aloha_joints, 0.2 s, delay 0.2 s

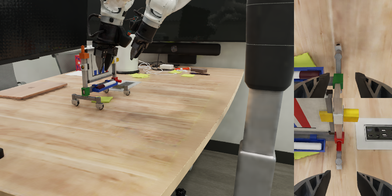R joints 14 -59 -25 -101 151 11 -62, 503 -71 180, 50 -1 -87, 2 -100 3, 32. L joints -6 -48 16 -89 25 -37 -64, 515 168 165, 25 2 -97, 0 100 2, 32. Camera 28 880 294, 39 -88 -27, -91 -40 0
[-0.100, -0.845, 0.271, -1.554, 0.437, -0.648, -1.109, 0.40, 0.249, -1.035, -0.440, -1.761, 2.628, 0.199, -1.086, 0.40]

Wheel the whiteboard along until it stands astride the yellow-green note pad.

[-0.092, -0.843, 0.260, -1.556, 0.439, -0.650, -1.113, 0.42, 0.265, -1.026, -0.435, -1.772, 2.638, 0.206, -1.095, 0.41]
